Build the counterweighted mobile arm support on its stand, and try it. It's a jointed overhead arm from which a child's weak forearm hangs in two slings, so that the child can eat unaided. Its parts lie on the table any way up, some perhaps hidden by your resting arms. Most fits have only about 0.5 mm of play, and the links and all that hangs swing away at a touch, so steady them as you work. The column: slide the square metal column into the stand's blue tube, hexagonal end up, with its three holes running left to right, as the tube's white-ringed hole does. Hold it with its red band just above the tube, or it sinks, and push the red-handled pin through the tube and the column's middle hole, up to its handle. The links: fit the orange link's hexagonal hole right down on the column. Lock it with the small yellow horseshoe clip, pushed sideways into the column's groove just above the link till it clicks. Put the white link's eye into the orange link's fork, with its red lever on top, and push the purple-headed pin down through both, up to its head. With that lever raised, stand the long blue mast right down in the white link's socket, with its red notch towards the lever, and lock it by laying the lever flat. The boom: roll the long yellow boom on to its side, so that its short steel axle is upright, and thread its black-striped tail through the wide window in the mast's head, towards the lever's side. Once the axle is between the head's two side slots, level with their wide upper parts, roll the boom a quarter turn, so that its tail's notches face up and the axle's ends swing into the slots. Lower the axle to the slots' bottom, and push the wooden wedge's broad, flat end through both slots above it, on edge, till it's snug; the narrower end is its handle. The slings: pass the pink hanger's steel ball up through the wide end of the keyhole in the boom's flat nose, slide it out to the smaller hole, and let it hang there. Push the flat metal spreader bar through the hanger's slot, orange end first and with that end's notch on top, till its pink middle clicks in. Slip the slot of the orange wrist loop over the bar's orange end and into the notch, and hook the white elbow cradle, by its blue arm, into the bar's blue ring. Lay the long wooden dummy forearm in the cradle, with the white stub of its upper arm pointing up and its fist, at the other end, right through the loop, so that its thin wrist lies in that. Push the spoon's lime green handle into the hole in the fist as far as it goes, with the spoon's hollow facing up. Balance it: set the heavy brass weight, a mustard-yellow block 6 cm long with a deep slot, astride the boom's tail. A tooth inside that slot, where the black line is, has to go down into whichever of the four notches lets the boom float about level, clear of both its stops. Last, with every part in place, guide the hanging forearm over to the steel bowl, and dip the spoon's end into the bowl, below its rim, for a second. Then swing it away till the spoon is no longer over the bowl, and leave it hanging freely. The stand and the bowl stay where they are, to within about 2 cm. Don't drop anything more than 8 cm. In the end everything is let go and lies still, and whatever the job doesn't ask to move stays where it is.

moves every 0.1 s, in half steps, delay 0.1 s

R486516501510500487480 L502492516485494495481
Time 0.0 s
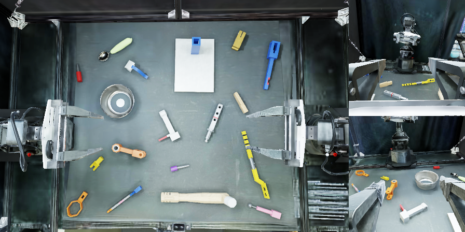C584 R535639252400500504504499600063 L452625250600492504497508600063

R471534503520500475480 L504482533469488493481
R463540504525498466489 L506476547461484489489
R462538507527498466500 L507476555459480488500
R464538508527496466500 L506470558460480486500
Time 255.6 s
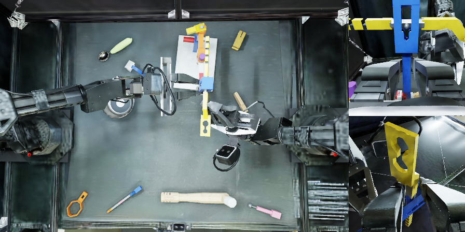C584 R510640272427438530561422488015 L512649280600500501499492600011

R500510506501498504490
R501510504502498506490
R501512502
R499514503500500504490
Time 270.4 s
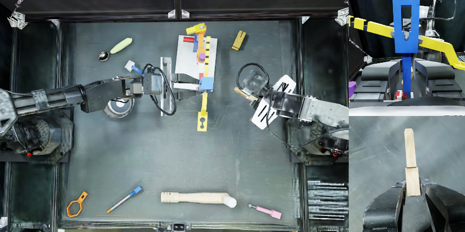C584 R551676276474593525558494581013 L512649280600500501499492600011

R458414502496466527490
R458410504499466530490
R460406503504468533490
R463406504506468532490
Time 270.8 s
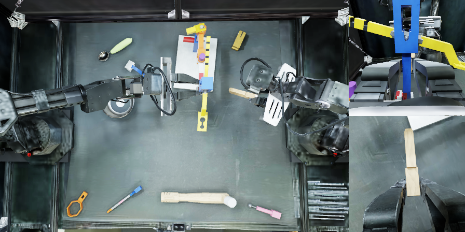C584 R546664276457589515537503593013 L512649280600500501499492600011

R465404505511468532490
R466404507513470533490
R468404506516472535490
R470406505517474532490
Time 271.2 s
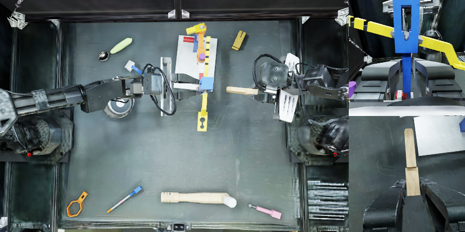C584 R543651278440580509516500599013 L512649280600500501499492600011

R468418506515482526490
R465432505511486522490
R467454502506492515490
R467470504502498510490
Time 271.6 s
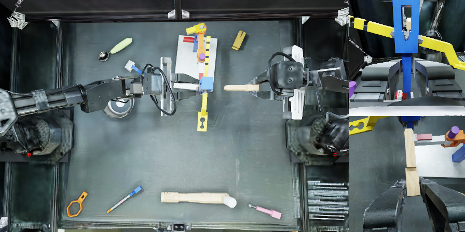C584 R539641278430571508503493600013 L512649280600500501499492600011

R474480504498500507490
R479484502498500507490
R485484500498500507490
R485486500
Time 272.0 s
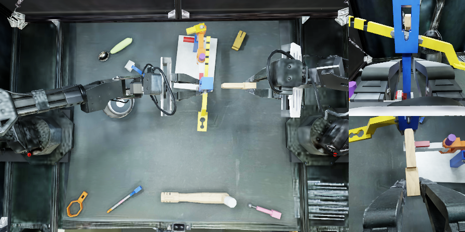C584 R537640279429570508503492600013 L512649280600500501499492600011

R487486499
R487486499
R487486499
R487486499
R487486499
R487486499
R488490498
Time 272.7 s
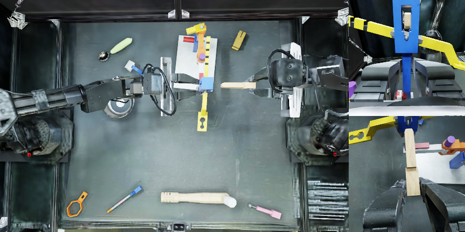C584 R537639279428569508504492600013 L512649280600500501499492600012

R491494499
R496496500
R497498499
R497496499
R498496501
R498496501
R498496501
R498496501
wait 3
R492498501
R486498501
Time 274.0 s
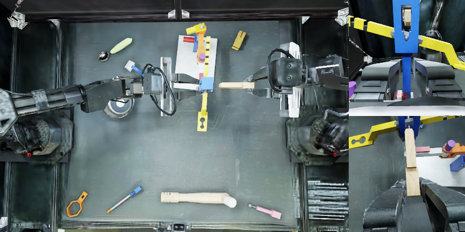C584 R536638279427568508503493600013 L512649280600500501499492600012

R482500503
R486498501
R490500502
R490498502
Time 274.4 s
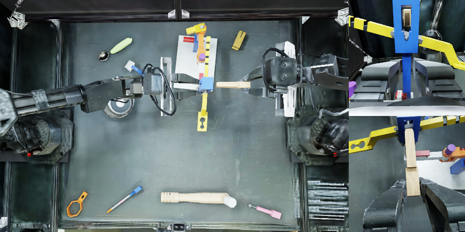C584 R533638279427568507503493600013 L512649280600500501499492600012

R493498503
R496498501
hold
hold
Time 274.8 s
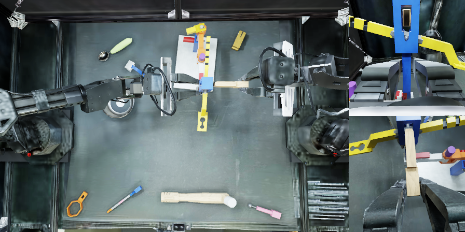C584 R532638280427568508503492600013 L512649280600500501499492600012

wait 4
R497502499
R495502498
R492504497
R491504499
R487502499
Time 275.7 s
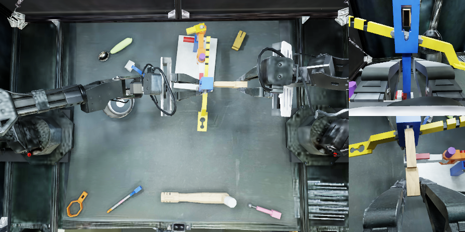C584 R532638279427568508504493600013 L512649280600500501499492600012

R485500500
R483498500
R485498500
R489500500
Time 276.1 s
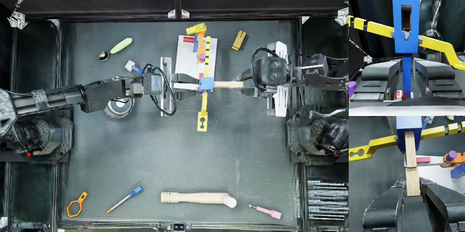C584 R529638279427568508504493600013 L512649280600500501499492600012

R491498499
R496498500
hold
hold
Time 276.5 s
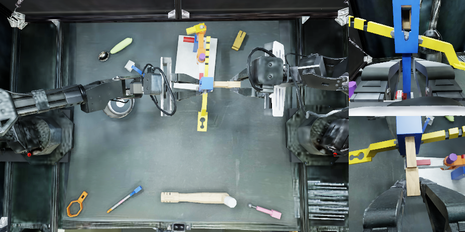C584 R528638279427568508504493600013 L512649280600500501499492600012

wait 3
R490496497 L501502497
R481494495 L502500495
R474494495 L502498493502502499490
R473494496497500499490 L502498493
R473492496 L503500490
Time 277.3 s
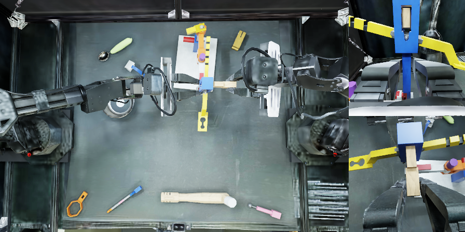C584 R525638279427568508504493600013 L512649280600499502498492600012

R473492496 L503500490
R476490494 L504502488
R477486492498498505490 L505502485503504501490
R483486490498498505490 L505502485
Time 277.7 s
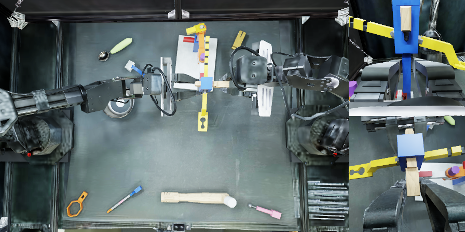C584 R521637279428569508504493600013 L512649280600499502498492600011

R486486491498498505490 L505502485
R485484489498498507490 L507502484
R487486488498498505490 L507502484
R487488488498498505490 L505502485
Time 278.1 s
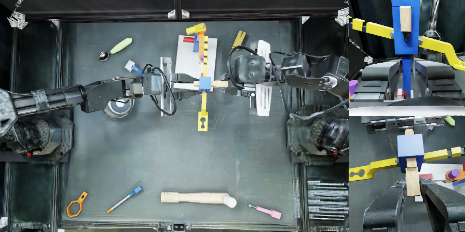C584 R521637280428569508504493600013 L512649280600499502498492600011

R490492491499498503490 L504502490
R493498494 L502502493500502500490
R494496496501498502490 L502502493
R497500497500500500515 L500500496
R499504498501500497515 L499502498
R500506500501500497512
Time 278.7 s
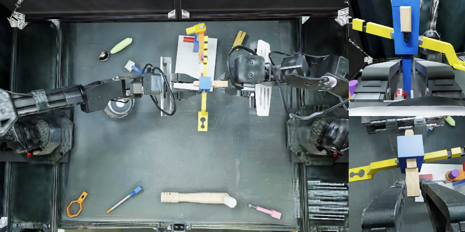C584 R520637279429570508504493600020 L512649280600499501499492600011

hold
hold
hold
hold
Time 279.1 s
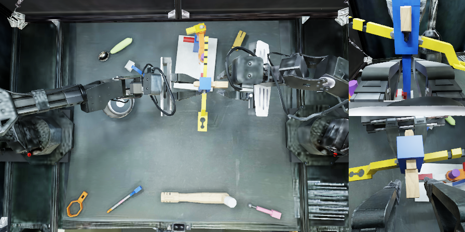C584 R520638279429570508504493600027 L512649280600499501499492600011

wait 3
R518482497500500500509
R537464496500500500509
R544458476495500498505
R545466461490500496500
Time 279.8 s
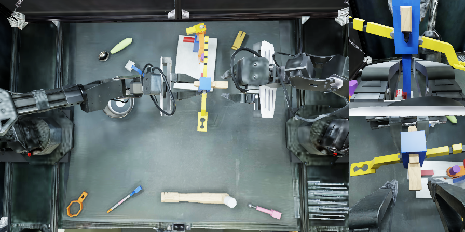C584 R523635278430571507503494600035 L512649280600499501499492600011

R537492440484498491505
R526508425481496490505
R521520418480496487500
R526530419480498482500
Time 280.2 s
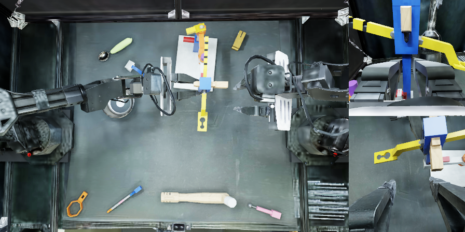C584 R529632268433575500504504600039 L512649280600499501499492600011

R530536419482498481500
R533538420482496481500
R527528442488496485500
R531530447489498483500
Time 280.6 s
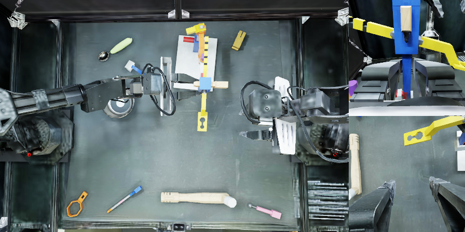C584 R533636255441580491504515599039 L512649280600499501499492600011

R539532441487502479500 L498500501
R546538430487500477500 L498498501500502500490
R535530447491498482500 L498498501
R536532449493500481500 L496500501500510500490
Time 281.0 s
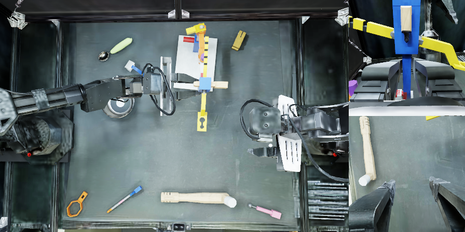C584 R539640245450585485508522597039 L512649280600499500500492600011

R539540446491502478500 L496496501499516498490
R544546437490502474500 L494496502501518497490
R534552435494502474500 L493498505502520499490
R522558435496502474500 L493496505502524499490
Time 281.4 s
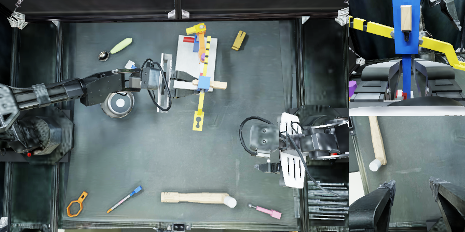C584 R544644235460590481514527595039 L510649280600499491509493599011

R513564435498500473500 L491496506502524499490
R510566438499502477500 L491500506504524500490
R508566439502502478500 L492498507504524499490
R510568438503502480500 L491500510504524499490
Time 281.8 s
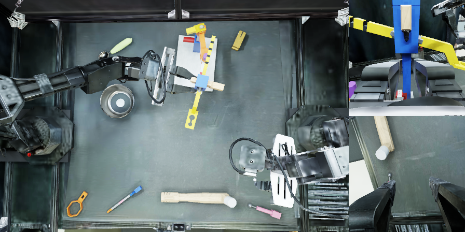C584 R546653223473594479521527594039 L509649281597499476523493597011

R507554458503500486500 L493500509502518499490
R514552458506500487500 L493498509502514499490
R516558455507502484500 L495498509502514499490
R523564444508500482500 L494500511502514499490
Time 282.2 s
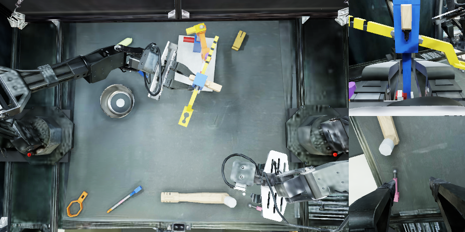C584 R547661214481596481525523594039 L507649281594499465535493593011

R519552460506498487500 L496500510502510499490
R525550464506500489500 L497500508
R529556460509502490500 L499500509
R537564451512500487500 L499500509502502499490
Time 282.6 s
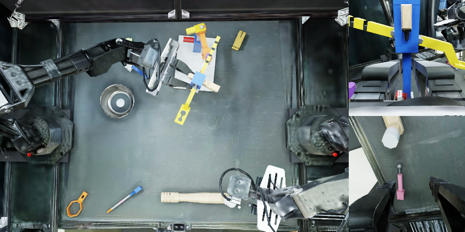C584 R549669206488598484529519594039 L506649282591499459541493591011

R531550464509498490500 L499498509
R533550470509498490500 L499500509
R537554468512500491500 L501500508
R547562460513500490500 L499500509
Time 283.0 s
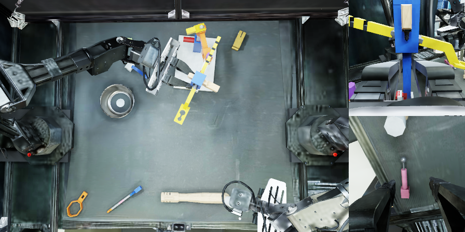C584 R554677198493599489531513594039 L506649282591500458542493590011

R538548470510498492500 L499500509
R540548476510498494500 L499498509502496499525
R545554478512500493500 L499498509502496499525
R555560470514498492500 L499500509502496499519
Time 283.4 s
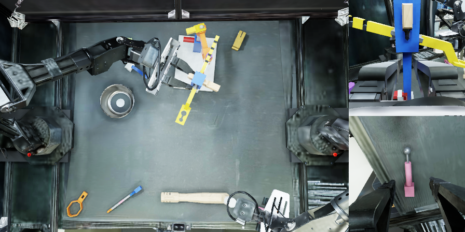C584 R560685191497600494533506594039 L506649282591500458542493590024

R551554476513498495500 L494498511
R547548483512498497500 L488498513
R531532496508496499500 L470498523
R519518505506496498500 L452498530
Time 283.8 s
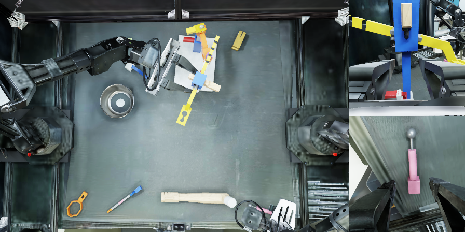C584 R567693185500600500534500594039 L506649281590500457543493590035

R509510512 L444492537494496502500
R506506510 L443490535487494505500
R506506510 L457488521476494510500
R506506510 L470488510468496513500
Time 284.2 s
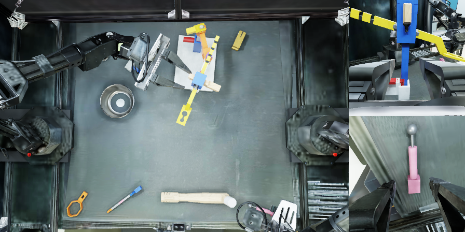C584 R568694184500600501533499594039 L498649285590500456544500590035

R506504510 L480488504464496517500
R506504510 L484488504462496517500
R506504510 L486488501462496517500
R506504510 L484488502462496517500
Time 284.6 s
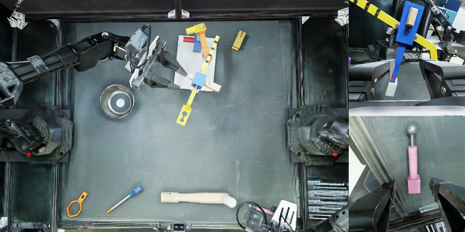C584 R568694184500600501533499594039 L496648284590500456543526587035

R506504510 L486488501462496517500
R506504510 L486486501461496515500
R506504510 L487486499461496515500
R504504511 L487486499462496517500
